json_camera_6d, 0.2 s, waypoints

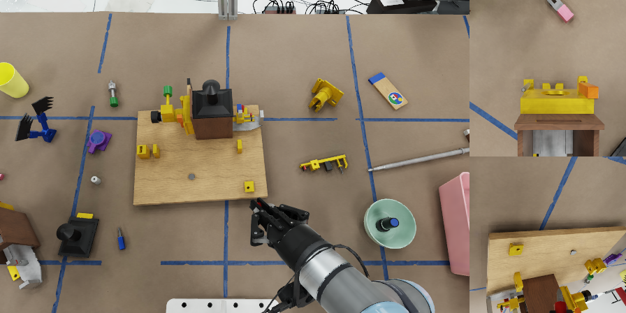R 47 100 614, -49 -41 77, -87 20 -45, 13. L -551 160 645, 3 40 92, 81 -55 21, 88. Camera 796, 1 -35 -94
{"right": {"position": [0.047, 0.100, 0.614], "rotation": [-0.030, 0.889, 0.457, -0.870, 0.202, -0.450], "gripper": 0.013}, "left": {"position": [-0.551, 0.160, 0.645], "rotation": [-0.586, -0.735, 0.342, 0.809, -0.548, 0.211], "gripper": 0.088}}

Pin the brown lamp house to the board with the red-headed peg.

{"right": {"position": [0.048, 0.101, 0.614], "rotation": [-0.030, 0.889, 0.457, -0.870, 0.202, -0.450], "gripper": 0.000}, "left": {"position": [-0.549, 0.169, 0.669], "rotation": [-0.584, -0.736, 0.343, 0.811, -0.547, 0.208], "gripper": 0.087}}
